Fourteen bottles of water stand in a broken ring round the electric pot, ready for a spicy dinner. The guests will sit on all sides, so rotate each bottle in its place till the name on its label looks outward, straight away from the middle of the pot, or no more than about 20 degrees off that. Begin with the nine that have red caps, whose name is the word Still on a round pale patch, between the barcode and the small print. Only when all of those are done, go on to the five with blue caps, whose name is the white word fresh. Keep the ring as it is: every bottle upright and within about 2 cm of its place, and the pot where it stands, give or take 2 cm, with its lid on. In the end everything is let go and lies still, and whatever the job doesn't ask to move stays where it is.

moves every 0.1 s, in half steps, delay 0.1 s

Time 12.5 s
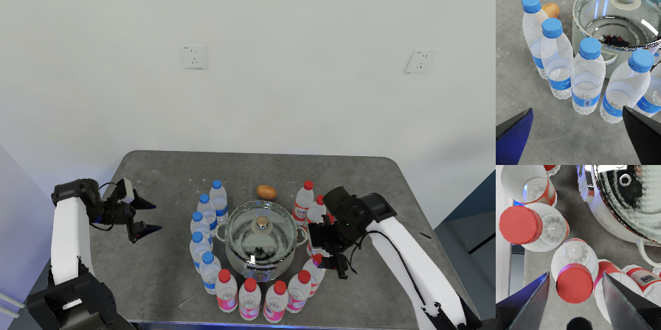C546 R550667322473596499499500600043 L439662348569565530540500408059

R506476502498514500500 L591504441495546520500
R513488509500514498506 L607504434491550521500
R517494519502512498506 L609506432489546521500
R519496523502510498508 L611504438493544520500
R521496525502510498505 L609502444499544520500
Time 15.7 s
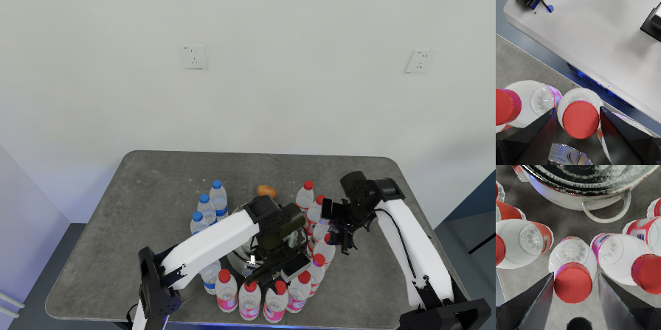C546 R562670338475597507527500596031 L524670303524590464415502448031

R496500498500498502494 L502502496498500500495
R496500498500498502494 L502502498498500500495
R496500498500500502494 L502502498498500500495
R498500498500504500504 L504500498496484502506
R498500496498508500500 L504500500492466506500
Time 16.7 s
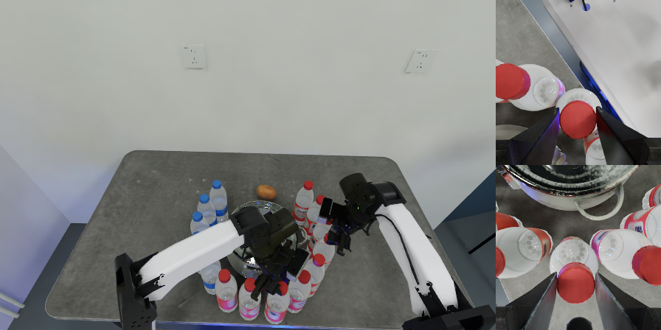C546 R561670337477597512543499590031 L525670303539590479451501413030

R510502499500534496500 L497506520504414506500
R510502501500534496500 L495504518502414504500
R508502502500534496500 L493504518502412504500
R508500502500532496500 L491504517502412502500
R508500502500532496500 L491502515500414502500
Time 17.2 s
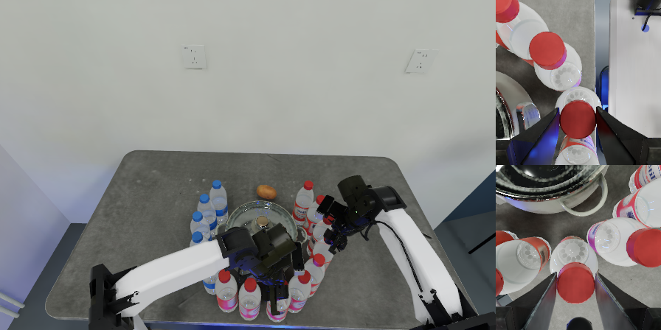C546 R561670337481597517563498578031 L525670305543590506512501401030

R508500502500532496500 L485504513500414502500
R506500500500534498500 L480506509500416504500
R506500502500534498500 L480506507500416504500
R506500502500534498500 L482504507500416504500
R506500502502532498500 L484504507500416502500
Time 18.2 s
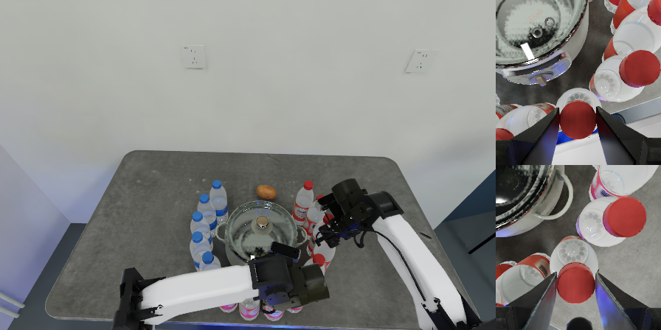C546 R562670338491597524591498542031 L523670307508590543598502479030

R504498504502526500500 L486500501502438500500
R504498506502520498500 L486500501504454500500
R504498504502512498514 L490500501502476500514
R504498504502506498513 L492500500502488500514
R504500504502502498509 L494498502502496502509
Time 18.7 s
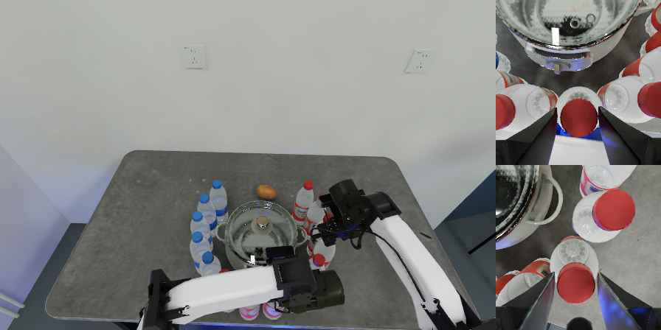C546 R562670338494597525595498531042 L521671306495590543600501510042

R504500504 L496496504
R504498504 L496496506
R504498502 L496494506
R504500502 L496494506
R498484494500482500500 L498476504504514500500
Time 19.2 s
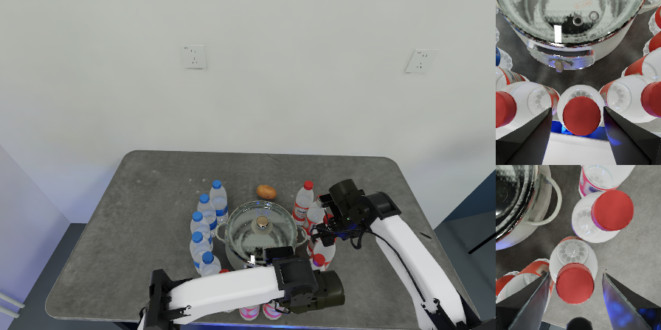C546 R562670338494597525595498530043 L521671306494590544599502510043

R493468486496462502500 L500460502502526500500
R490466493498428508500 L492462494494530498505
R486476503501404512500 L481476489486528501505
R497486548505394514510 L439492489476510499509
R507492586507392514510 L403500491468494500507
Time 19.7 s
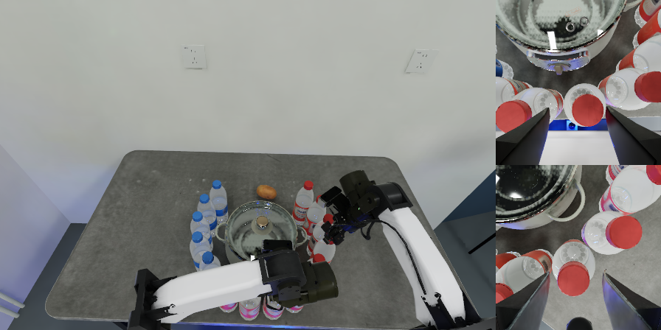C546 R562663342477595520568501573047 L516665305500593538600502495050

R514506579506418506506 L414500499474482495500
R513512547504442502500 L442504507484478493500
R503504514502468502500 L476510503492486496500
R498500500498486504500 L494504500496494496500
R492500492496494504500 L504500498
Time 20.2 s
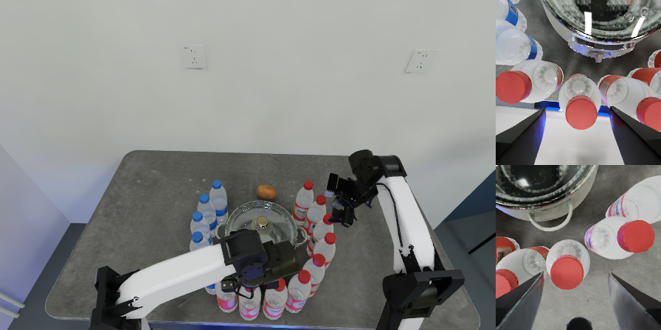C546 R566665355471595513535498594053 L503665306498596527600500507054

R492500494496496506500
R492500494496498506500
R492500494496498506500
R496500496
hold
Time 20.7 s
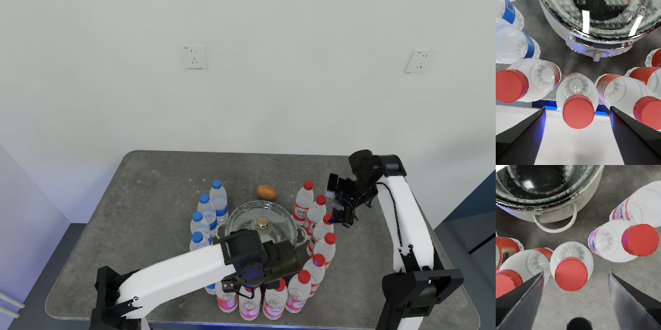C546 R565665354469594511534500594053 L503665306500597526600498507054

hold
hold
hold
R496514502502502500496 L498516502504476502495
R492526504502506500500 L496530504506452502495
R492526506502506500492 L500530504506454504492
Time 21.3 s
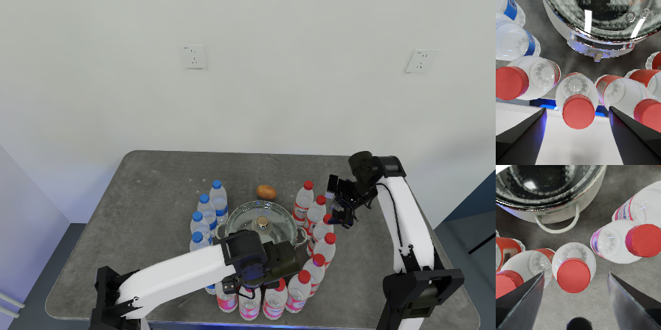C546 R564667354468594511535501594050 L503667306496596527598498520050

R496520506504504500494 L502524506504468502494
R500510504502502500478 L500514504502484502478
R500502504502500500480 L500506504502494502481
R500500504502500500489 L500502504502498502489
R500500504502500500495 L500502504
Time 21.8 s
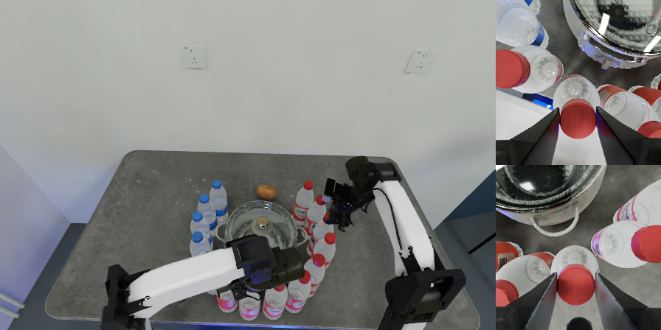C546 R564670354468594512535501593030 L503670306493596527594498533030

R500500504502500500495 L500502504
R500500504502500500495 L500502504
R504500504502514498505 L500502504502514506506
R508502504502526496500 L502502504500528508500
R511502509502552494500 L504502502500542508500
R513502511502572492500 L504502500500548504500
R515502513500586494500 L502504496498554502500
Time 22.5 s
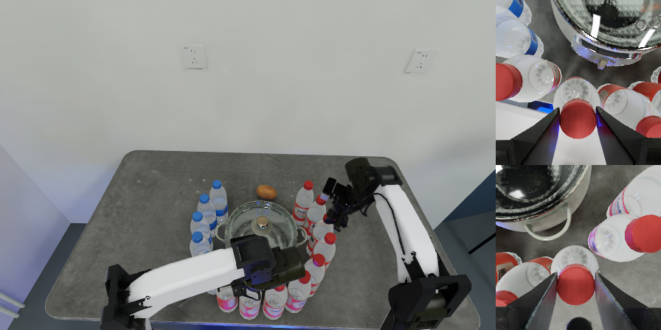C546 R564670355472594520558500582030 L504670307495595529599500514030

R513500513502590496500 L504504492494556502500
R515500513502592496500 L503504490492556502500
R515500509502592496500 L505506486490558503500
R516498507504592496500 L505506480490558501500
R518498505504594496500 L507506478488560499500
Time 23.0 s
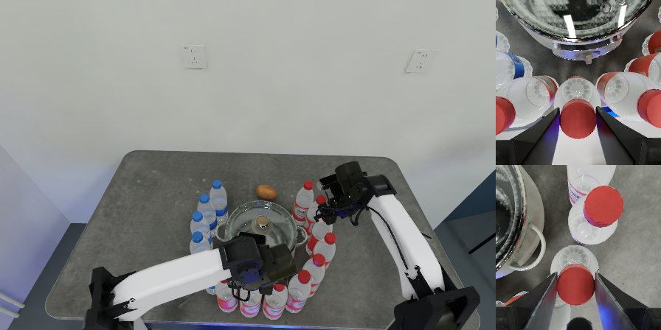C546 R563670356490594532596500529030 L505670308506596528597501475030

R522500499502594496500 L507506480488560499500
R524502493500594494500 L509506481490558499500
R522500493500590494500 L507504482492558500500
R520500493500588494500 L507504482494556500500
R520500493500570494500 L503504484494546500500
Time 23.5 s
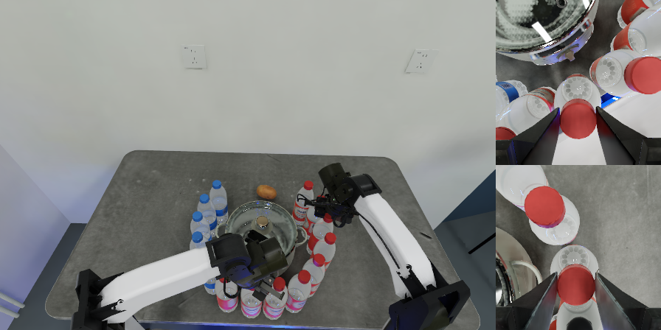C546 R564670356513594531593500463030 L506670307516596522579501438030

R520498493502552492500 L503504484494534498500
R516498493500530492514 L501504486494520498515
R514498493500514492514 L501504488494512500515
R514498495500506494509 L501502490496506500509
R512496499502504494500 L504498494
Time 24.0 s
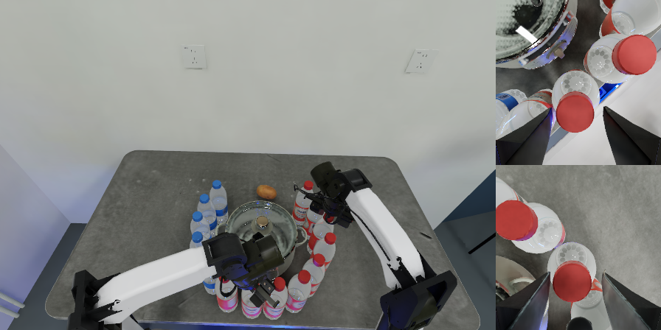C546 R565670356519594527583499444043 L506671306518597517570500428043

R512496499502504494500 L504498494
R512496499502504494500 L504498494
R508480500504484492500 L496480496498488498500
R504464500502464492500 L488462501500470502500
R489462511512428495500 L481462511506454502500
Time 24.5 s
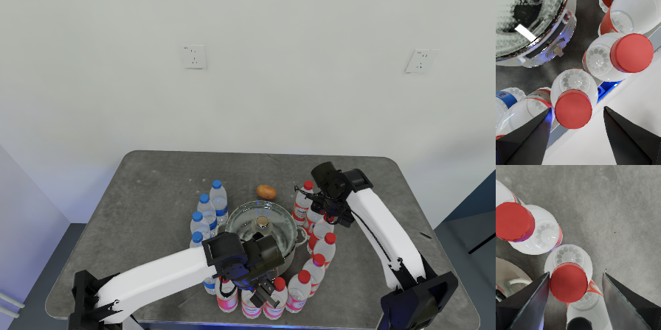C546 R566667355520593529587497451043 L505668305517597518574499433043

R475474519520402503500 L473474519512444503500
R472484534526388505509 L465484520512440501509
R476484545530386502509 L461488518510438499509
R479488549532388504507 L455492516508438498507
R479488547532388508500 L453492515508438498500
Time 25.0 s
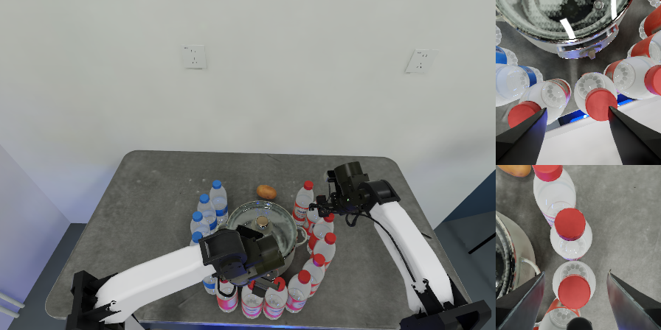C546 R564664361487587548597501526052 L499664308506595530595503470052

R476492539527386515500 L451496517508438498500
R476496531523386517500 L449500517508436500500
R475496527521388521500 L451502517508438498500
R475494523519392525500 L451502515508440496500
R481500517511418519500 L464504508506456494500
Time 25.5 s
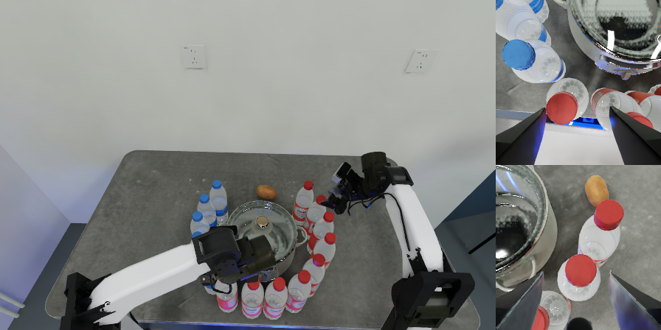C546 R563664371442576530546500589053 L489664311494594534599501516053

R488508507505442514500 L478508501502472494500
R490502499503470510500 L490504501500486498500
R490496493500486508500 L496502502500494498500
R490492495500494508500
R490494499500496508500
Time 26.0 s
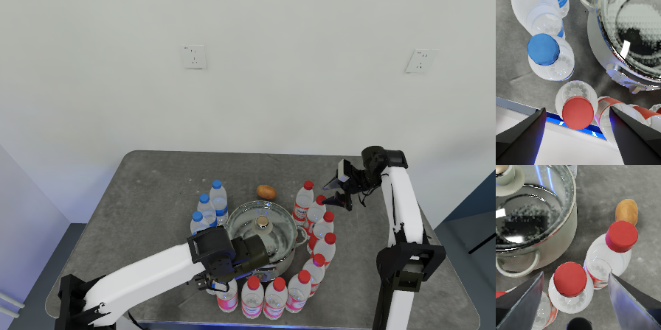C546 R563665373434573517524499597053 L487665311492594533596498527053

R490498499498498508500
R490496499498498508500 L496500500
R492496498498498506500
R496498498
hold
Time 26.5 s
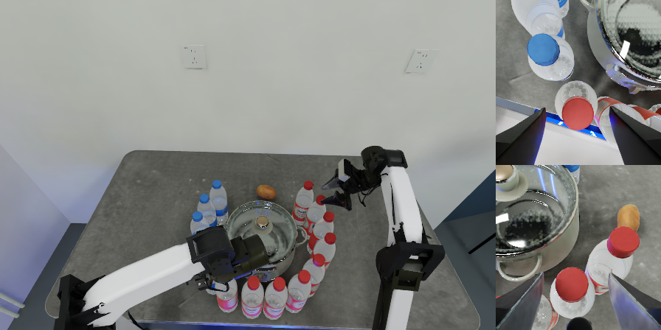C546 R562665373432571516523501597053 L486665311492594533596498528053

hold
hold
hold
R494512494502490502495 L500512502502478500495
R485522489502482504495 L500526502504456500495
R488526493502484502492 L500530502502460504492
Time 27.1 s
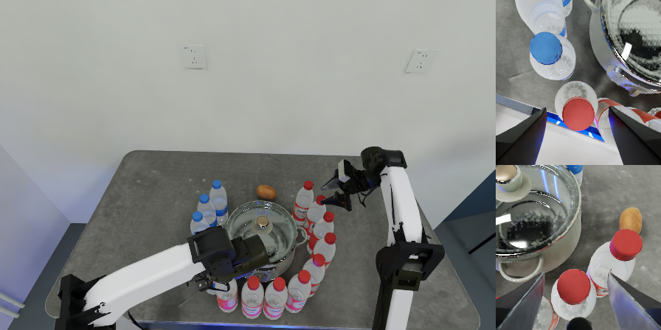C546 R561666372430570513518500598049 L486667311489594533592497539050

R492520498502488502494 L498524498500472504495
R496510502502494502478 L498512498500486504478
R498504500502498502481 L498506500500494502480
R500500500500500500490 L500502500500500502489
R500502500500500500494
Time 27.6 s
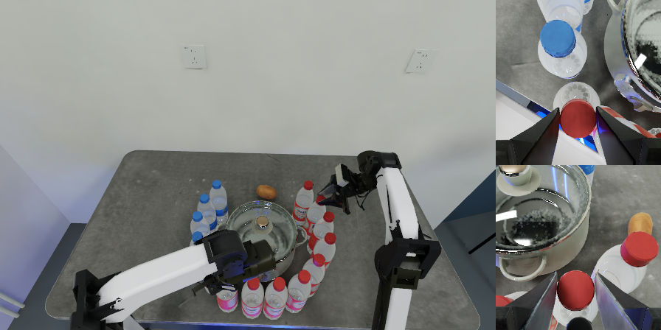C546 R560669372429569510513499599031 L486670311483594531587499550030

R500502500500500500494
R500500500500500500495
R502500504496512500505 L502502502500516504506
R503502510494524500500 L506502502498532508500
R509506514494540496500 L506502502498548506500
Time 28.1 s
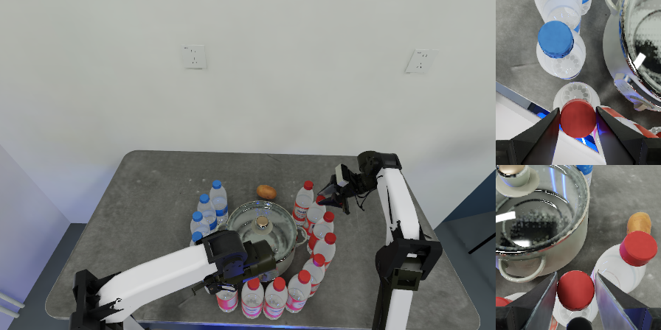C546 R560669372429569514519500598031 L487670312484593533590500544030

R515510513495548490500 L506502498498556502500
R517510515497556488500 L508502494496562500500
R519510517497560490500 L510504491494566500500
R521508519498562492500 L511504489492568498500
R519506519498562494500 L511506485490570499500
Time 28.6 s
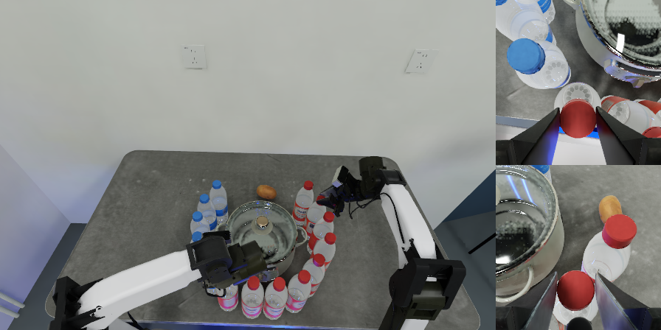C546 R560669373440570538553501585031 L487670312499593536600501500030

R519506517498562496500 L511504487492570498500
R519504515500562496500 L511504489494570498500
R521502515500562496500 L512502491496568498500
R521502513500562498500 L512502491498568498500
R521502511500562498500 L512502491498570498500
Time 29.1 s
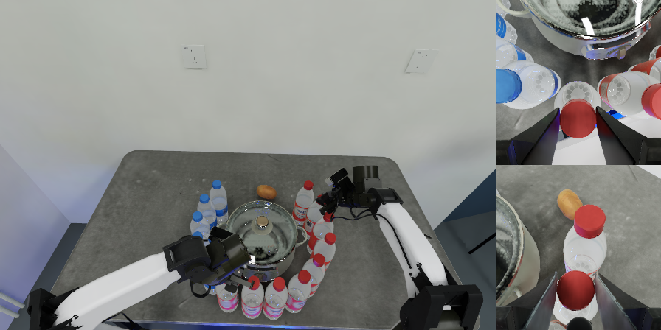C546 R561669374460571558583501556031 L488670311516594531588501453030

R521500511500562498500 L512502491498570498500
R519500509502562498500 L510502491498570498500
R520500507502562498500 L509502489498570496500
R522502503502562498500 L507502488498570496500
R522504499500562498500 L507502486498570498500
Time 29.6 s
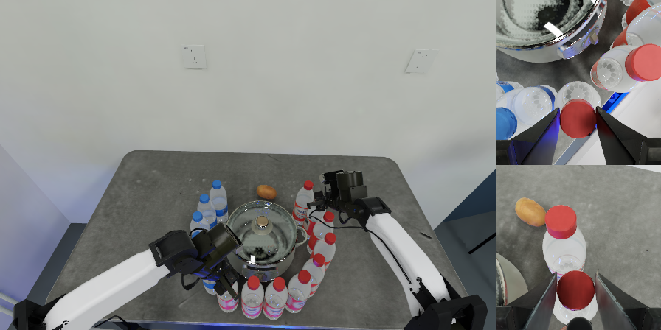C546 R561669374487571569598500517031 L488670311528594519555500417030

R524504497500562498500 L505502484496570498500
R524506495498560496500 L501502484496570500500
R522504495500560496500 L499502484496570500500
R522504495500560496500 L501502484496570498500
R522502495500560496500 L503502486496568496500
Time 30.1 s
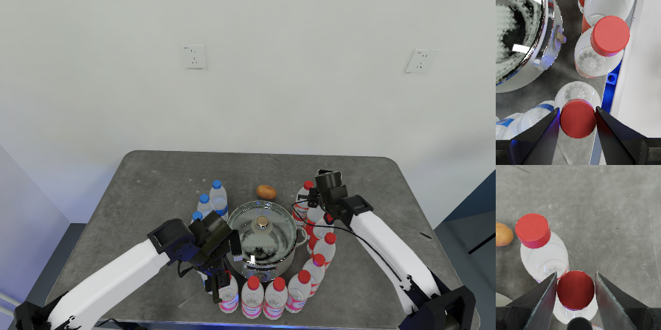C546 R562669374516571568597500476031 L489670310534594502508500400030

R522500493502560496500 L503500486498568496500
R522500491502560494500 L503500486498568496500
R522500491502560494500 L501500488498568496500
R520498491502558494500 L499500490498566496500
R520498491504558494500 L499500490498566496500
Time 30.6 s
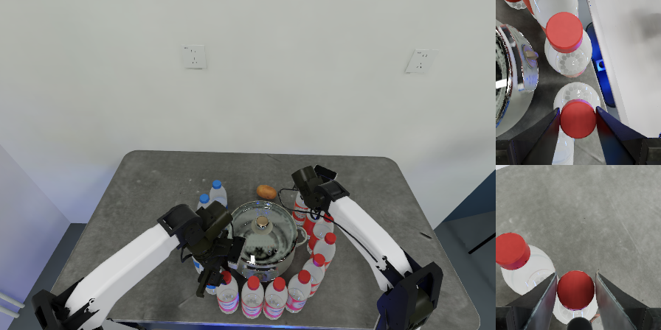C546 R562669374543571555579500439031 L489670309532594485460499408030

R520496491504556492500 L499498490498566496500
R517496489504554492500 L500498492498564496500
R517496489504544492500 L502498492498550496500
R518496491504532492500 L502498492498538496500
R516496493502518494514 L502498494498522496514
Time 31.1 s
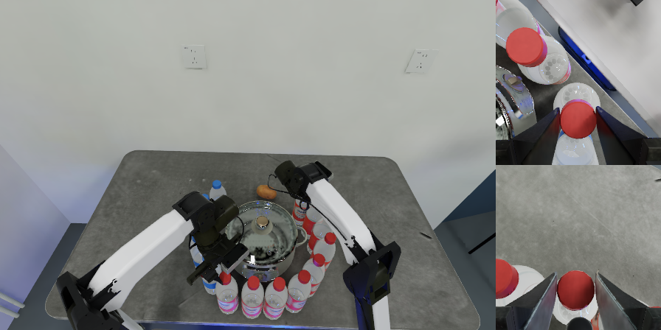C546 R563669374560571538554501416031 L489670308524593473427499432030

R512496495502508492513 L504498496498510496514
R510494497502504494508 L504498496498504496510
R508492502504502494500 L506496496
R508492504504502494500 L506496496
R508492504504502494500 L506496496
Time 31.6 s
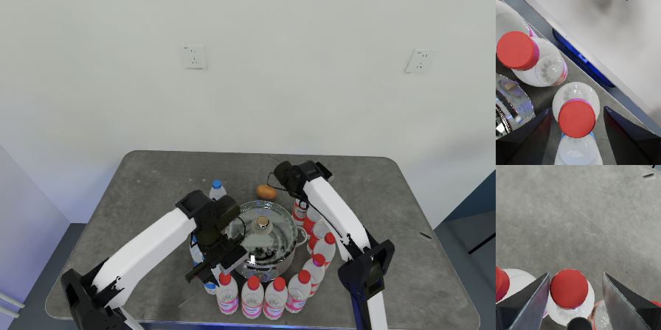C546 R564669373561571536551499414042 L488670308522593472424498435044

R508492504504502494500 L506496496
R498482504498484500500 L504480498502482498500
R488474507490468507500 L500464502506464500500
R479474515487446515505 L487464515509440510500
R475480521485430519505 L475476527507426520500
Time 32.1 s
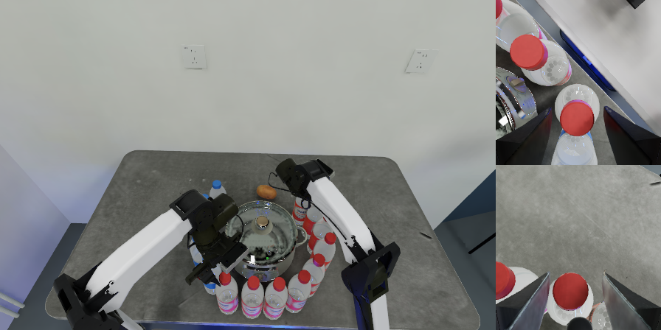C546 R563665374554573542564497423044 L488666309527594478437500423044

R455488560487422517509 L443490559505418520510
R439490597487420515507 L418496585507416514510
R451506587488438507500 L432500572506438506506
R473516552490458503500 L464504546504462500500
R487506523496480500500 L489504523502482498500
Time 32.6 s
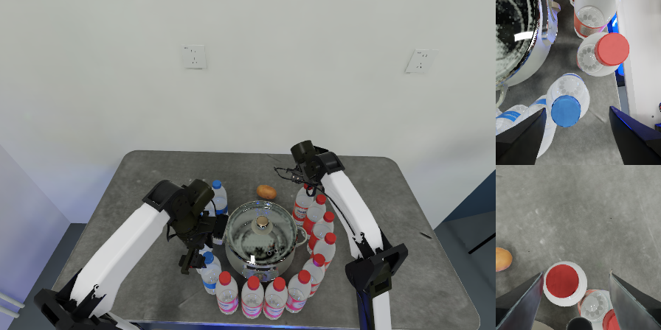C546 R556665388524582552592498462053 L475665322524597494484498401053

R491496511500490502500 L499502512502492498500
R494498504 L502500504
R494498502 L502500504
R494498504 L502500504
R494498504 L502500504
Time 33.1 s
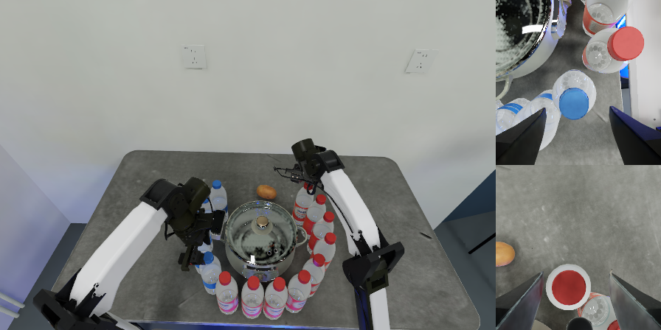C546 R555665389522583552594497465053 L474665323525597495487498401053

R496498504
R498498504
hold
hold
hold
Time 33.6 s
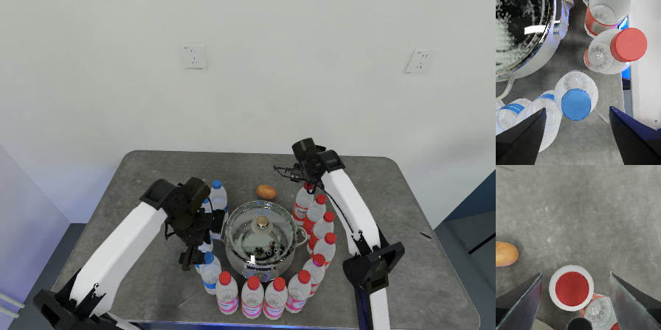C546 R555665389521582553594498466053 L474665323525597496487499401053

hold
R502514496500516498495
R505528490500532496495
R502528496504530498492
R498520506506520500494
R501506510508512502478
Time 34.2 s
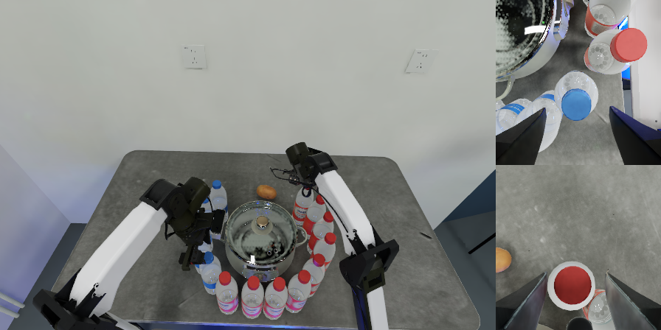C546 R554669389528582550588499453044 L474665323525597496487499401053

R502500506506506500481
R502500500502504498490
R502498500500502498494
R502498500500502498494
R502498500500502498494
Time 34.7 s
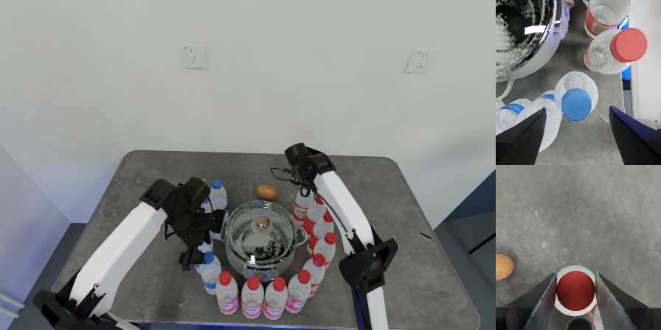C546 R554670390528581551587500451031 L474665323525597496487499401053

R496502498498486498505
R490504499494470496500
R484504501494452500500
R484506503494442502500
R484504503496436502500
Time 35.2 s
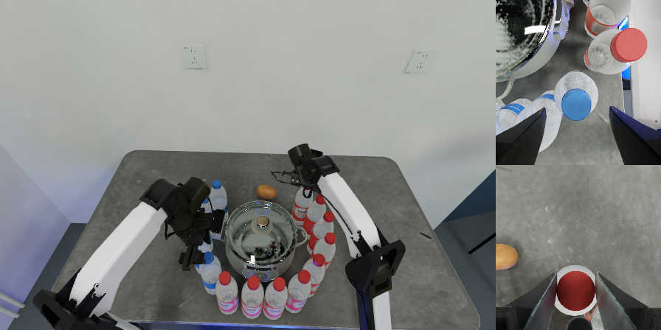C546 R553670390517582555596499471031 L474665323525597496487499401053

R484504505498432500500
R484502505498432500500
R484502503500432500500
R484502499500432500500
R484502497500432502500
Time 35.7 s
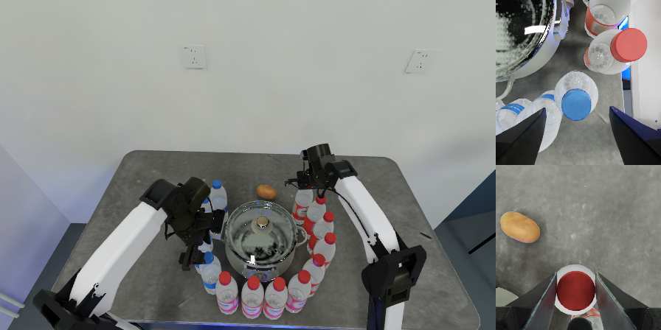C546 R553669391490582557598499519031 L474665323525597496487499401053

R485506491498434502500
R487508485496434500500
R487506485496434500500
R489506487496436500500
R493506488496450502500
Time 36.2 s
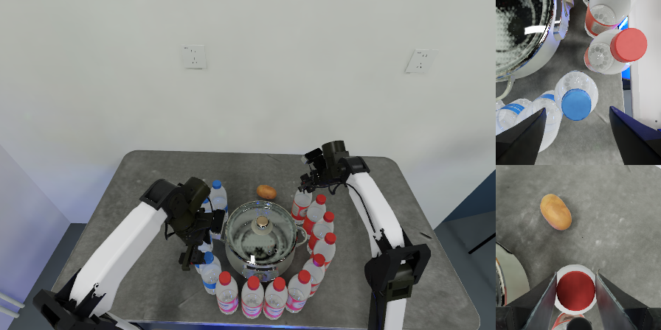C546 R551670390465582545579499562031 L474665323525597496487499401053

R493506488498462502500
R491504488496478502514
R493504490496488502513
R494504492496494504508
R494500496498494506500
